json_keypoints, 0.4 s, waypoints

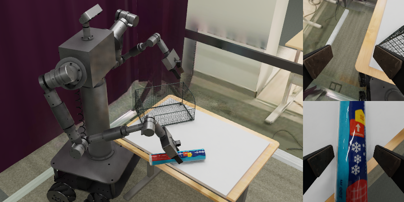R 551 -218 42, 44 23 -86, 48 -88 1, 78. L 373 432 148, 58 -1 -81, 0 -100 1, 78. Camera 857 -1477 1270, -28 78 -56, 94 34 0
{"right": {"points": [497.8, -246.6, 145.5, 527.6, -175.5, 41.3, 574.5, -261.3, 42.1]}, "left": {"points": [303.4, 433.6, 246.2, 372.9, 383.2, 149.1, 373.0, 481.1, 147.7]}}

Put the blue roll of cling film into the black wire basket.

{"right": {"points": [497.5, -246.6, 131.9, 531.1, -180.8, 28.4, 571.4, -254.8, 28.7]}, "left": {"points": [303.4, 433.5, 246.1, 372.9, 383.0, 149.1, 373.0, 481.0, 147.7]}}
